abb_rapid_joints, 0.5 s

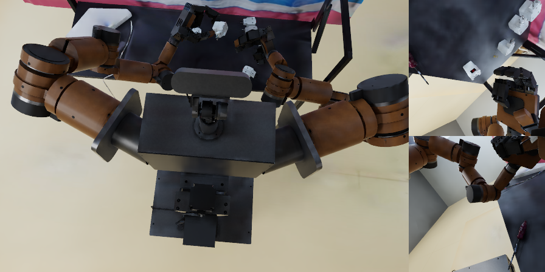R joints 126 -92 30 97 -19 -98 -39, 420 -96 173, -13 97 -20, -30 15 94, 69, tips -95 -70 152, -116 -141 156, -93 -160 152, -37 -90 43, -19 -109 36. L joints -131 -91 -10 46 94 -76 -16, 475 9 212, -21 -94 -26, 98 -22 -1, 32, tips -94 76 147, -102 122 147, -66 124 145, -36 90 44, -19 109 34. Camera -296 -2 1281, 27 1 -96, 8 -100 1
T_ROB_R: MoveAbsJ [125.9,-92.5,30.1,96.9,-18.9,-97.8,-39.1], vmax, fine, tool0;
T_ROB_R: g_MoveTo 68.7;
T_ROB_R: Set_thumb [-94.8,-70.0,152.4];
T_ROB_R: Set_index [-115.9,-140.9,155.9];
T_ROB_R: Set_middle [-92.5,-160.3,152.3];
T_ROB_R: Set_ring [-37.1,-90.3,43.1];
T_ROB_R: Set_little [-18.8,-109.1,35.6];
T_ROB_L: MoveAbsJ [-130.8,-90.9,-10.5,45.7,94.2,-75.7,-16.1], vmax, fine, tool0;
T_ROB_L: g_MoveTo 32.4;
T_ROB_L: Set_thumb [-94.3,75.9,147.0];
T_ROB_L: Set_index [-101.7,121.6,147.4];
T_ROB_L: Set_middle [-66.0,123.9,144.7];
T_ROB_L: Set_ring [-36.3,90.2,43.9];
T_ROB_L: Set_little [-18.8,109.5,34.4];

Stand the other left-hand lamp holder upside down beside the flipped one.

T_ROB_R: MoveAbsJ [124.2,-93.3,32.1,96.8,-19.3,-95.1,-34.6], vmax, fine, tool0;
T_ROB_R: g_MoveTo 68.0;
T_ROB_R: Set_thumb [-94.3,-70.1,152.3];
T_ROB_R: Set_index [-116.0,-141.0,155.9];
T_ROB_R: Set_ring [-37.1,-90.2,43.0];
T_ROB_R: Set_little [-19.2,-109.3,34.9];
T_ROB_L: MoveAbsJ [-133.4,-85.4,-6.6,53.5,95.1,-73.2,-4.2], vmax, fine, tool0;
T_ROB_L: g_MoveTo 31.3;
T_ROB_L: Set_thumb [-94.6,76.0,146.9];
T_ROB_L: Set_index [-102.2,122.4,147.7];
T_ROB_L: Set_middle [-66.4,124.6,144.9];
T_ROB_L: Set_ring [-36.6,90.5,43.3];
T_ROB_L: Set_little [-18.9,109.6,34.1];
